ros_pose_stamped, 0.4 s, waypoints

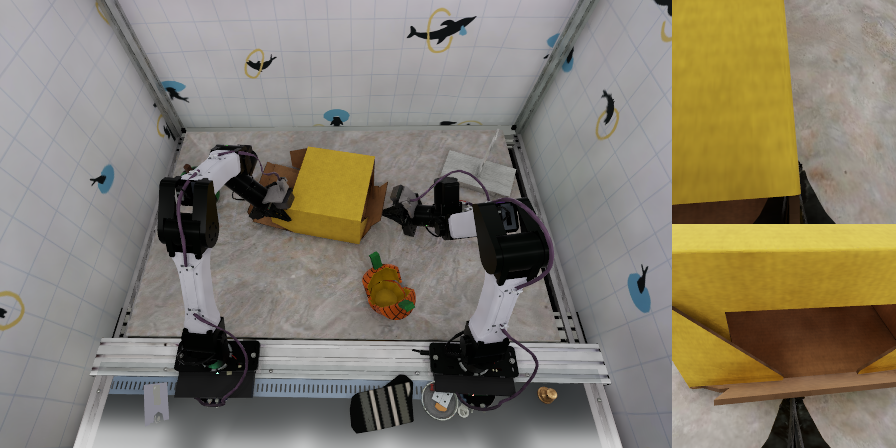R 378 -112 66, 32 86 -39, 94 -33 6, 0. L 358 160 76, -21 -66 -72, -97 26 5, 3. Camera -165 -14 946, 50 4 -87, 2 -100 -3
right_pose: {position: {x: 0.3785, y: -0.1125, z: 0.0664}, orientation: {x: -0.669, y: -0.495, z: -0.464, w: 0.302}}
right_gripper: {position: 0.0000}
left_pose: {position: {x: 0.3584, y: 0.1599, z: 0.0757}, orientation: {x: 0.573, y: -0.730, z: 0.210, w: 0.309}}
left_gripper: {position: 0.0025}

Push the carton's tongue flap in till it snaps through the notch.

right_pose: {position: {x: 0.3626, y: -0.1188, z: 0.0444}, orientation: {x: -0.688, y: -0.485, z: -0.436, w: 0.320}}
left_pose: {position: {x: 0.3609, y: 0.1592, z: 0.0795}, orientation: {x: 0.574, y: -0.725, z: 0.221, w: 0.310}}
left_gripper: {position: 0.0000}
